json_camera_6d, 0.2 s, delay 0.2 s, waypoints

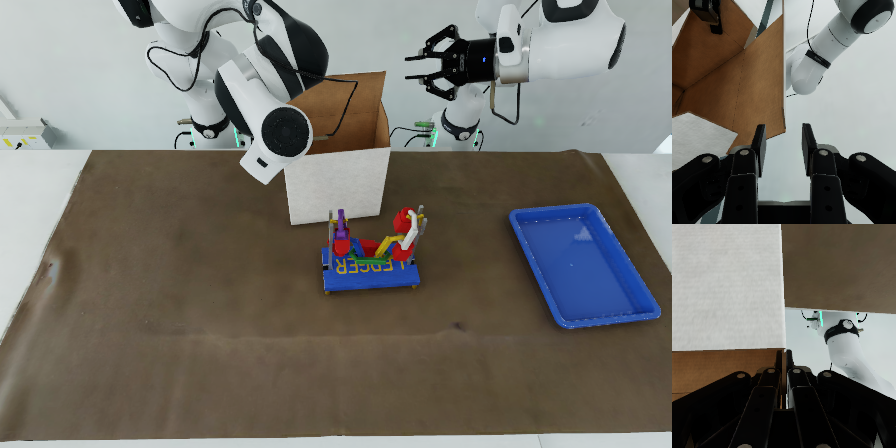R -123 -183 897, -14 -15 98, -99 10 -13, 4. L 153 -314 798, -87 -9 49, -8 -95 -31, 31. Camera 876, 2 -58 -82
{"right": {"position": [-0.123, -0.183, 0.897], "rotation": [0.073, 0.984, 0.160, -0.987, 0.095, -0.132], "gripper": 0.004}, "left": {"position": [0.153, -0.314, 0.798], "rotation": [-0.491, 0.310, -0.814, -0.077, -0.946, -0.314], "gripper": 0.031}}

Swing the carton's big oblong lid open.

{"right": {"position": [-0.129, -0.191, 0.908], "rotation": [0.051, 0.986, 0.158, -0.990, 0.071, -0.120], "gripper": 0.000}, "left": {"position": [0.148, -0.314, 0.796], "rotation": [-0.484, 0.300, -0.822, -0.049, -0.947, -0.317], "gripper": 0.032}}
